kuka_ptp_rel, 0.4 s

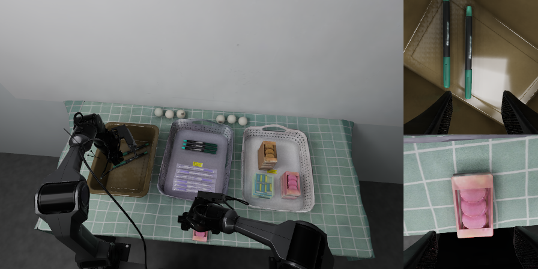R joints 69 100 -66 -1 60 74, 118 0 88, -1 0 -100, -4 -100 0, 71. L joints 12 104 -75 -10 66 69, 342 326 117, 8 -12 -99, -83 -56 1, 46. Camera -30 0 980, 49 2 -87, 8 -100 2

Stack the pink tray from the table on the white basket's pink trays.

R: PTP_REL {A1 -0.14, A2 0.21, A3 -0.33, A4 -0.03, A5 0.18, A6 -0.12}
R: GRIP(72.3)
L: PTP_REL {A1 -0.10, A2 0.33, A3 0.23, A4 -0.01, A5 -0.12, A6 0.01}
L: GRIP(44.7)
